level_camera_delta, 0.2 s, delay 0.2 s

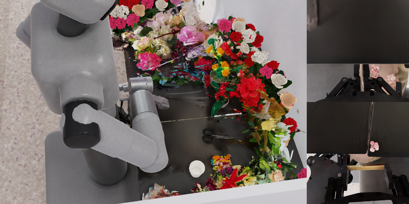R -90 1373 719, -16 99 -2, 19 1 -98, 49. L -102 1457 758, 68 66 -32, 13 -53 -84, 3. Camera 1410, 0 86 51, 100 0 0

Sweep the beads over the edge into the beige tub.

R560467501499531507490 L500500500500500500497
